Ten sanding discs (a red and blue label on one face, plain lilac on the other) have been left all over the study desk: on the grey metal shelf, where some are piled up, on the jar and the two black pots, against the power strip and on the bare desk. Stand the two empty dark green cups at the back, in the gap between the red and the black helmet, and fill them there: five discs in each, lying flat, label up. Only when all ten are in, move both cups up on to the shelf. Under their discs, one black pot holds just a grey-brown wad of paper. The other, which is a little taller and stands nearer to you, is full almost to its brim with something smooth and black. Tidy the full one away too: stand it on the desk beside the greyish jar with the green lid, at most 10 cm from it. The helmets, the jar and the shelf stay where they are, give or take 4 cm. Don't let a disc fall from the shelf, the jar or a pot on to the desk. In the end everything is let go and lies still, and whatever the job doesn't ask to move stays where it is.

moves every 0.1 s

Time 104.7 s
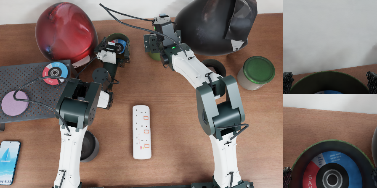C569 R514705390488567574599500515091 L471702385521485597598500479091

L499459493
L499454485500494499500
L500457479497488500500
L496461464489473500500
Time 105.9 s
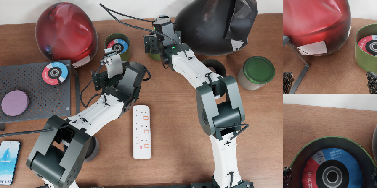C569 R515706389489569572599500515091 L460692348445544571583521552091

R500458494 L473458479511467479500
R495456490503498501495 L465460479511464476500
R490455487505496502495 L457463477510462473500
R476463470503490501480 L444470477508459469500
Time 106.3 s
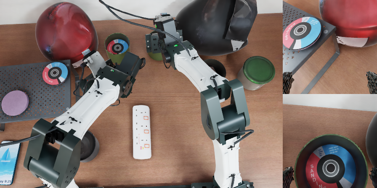C569 R515700385489570571599500515082 L447685337430557544563519576091

R462474453501484500482 L439478474505458465500
R450481440499479499472 L436481473504460462500
R446482434499476499480 L438481473504462461500
R447480433500475500479 L439482474503466459500
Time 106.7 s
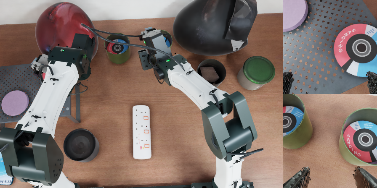C569 R501699365476573564594501534047 L421682327441580509527508596091

R449480433500474500488 L441484476503469458500
R450481432500474499489 L442486478505472456500
R450483431499473498495 L443490481506475456500
R451485429499473498500 L448499487507480457500
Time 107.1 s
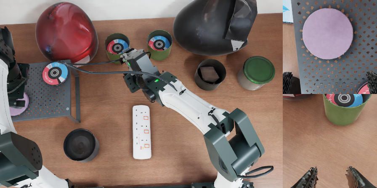C569 R485697342462576552581501558033 L395677316478598495489503599091

R452485429499473498500 L453506491509483460500
R454485428499473498500 L472509499510490470500
R454485429499472498500 L487510504510495480500
R455485429500472498500 L501504507507499489500
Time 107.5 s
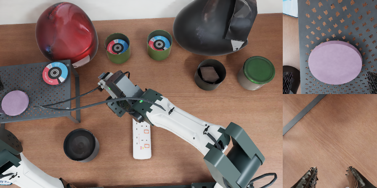C569 R470697319452580536562501578033 L383682313507600499475503597091

R455485429500473498500 L506498507505500494500
R456484433501474499500 L504496505503500496500
R456482440502476501500 L502496503503500498500
R465487459502482502500 L500496503
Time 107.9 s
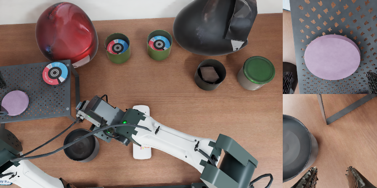C569 R457696296448583521540501592033 L384682314511599502476501597091

R476497474502487501500 L501496502
R486501488501493500500 L500496501
R490499495502495500500 L499497501
R491495497502496501500 L498497501
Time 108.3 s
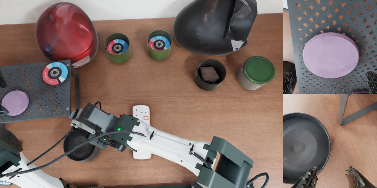C569 R455697292447583518534501594033 L384682314512599503476500597091

R491494497502496502500 L499498500
R491494497502497502500
R492494497501497501500
R494495498
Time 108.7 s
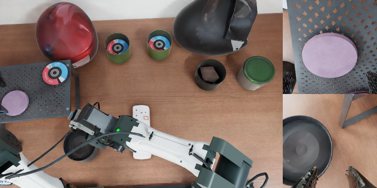C569 R453696292446582518532501595033 L384681314512599504476499597091

R496496499
R499499499
hold
hold
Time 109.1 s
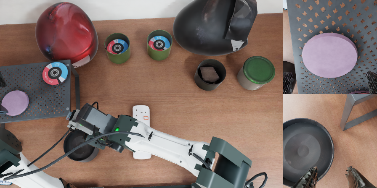C569 R453696292446582518531500595033 L384681314512599504476499597091

hold
hold
R495504502 L490510498501500495500
R491508504 L481520497502500491500
R490510504 L478525498502500489500
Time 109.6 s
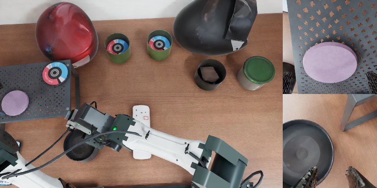C569 R451698292447583517531501595033 L380684313516599505473499596091

R488513505 L488526501501502490500
R486512506 L498520505502503493500
R487513506 L502514506503503495500
R489512505 L502514504502502496500
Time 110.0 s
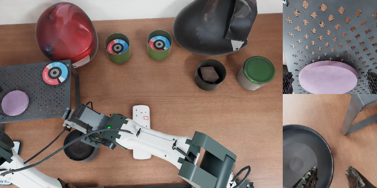C569 R447703294447583517531501595033 L377689313522597507474499597091

R493506503 L503514501500502496500
R495504502 L506513501499501496500
R495503502 L509511502499501497500
R496505502 L511511503499501497500
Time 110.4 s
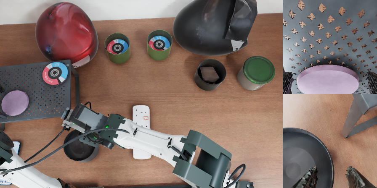C569 R446705294446583517531501595033 L378691313524597507474499597091

R497507502 L513508504
R496506502 L513505504
R497507502 L514503505
R498505501 L513500505
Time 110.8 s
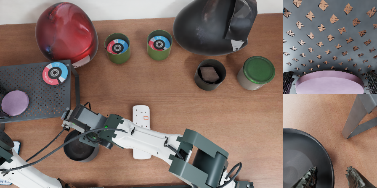C569 R445707295446583517531501595033 L379693313525597506475500597091

R498502501 L511498505
L510498504
L509498503
L509498503
L509498503
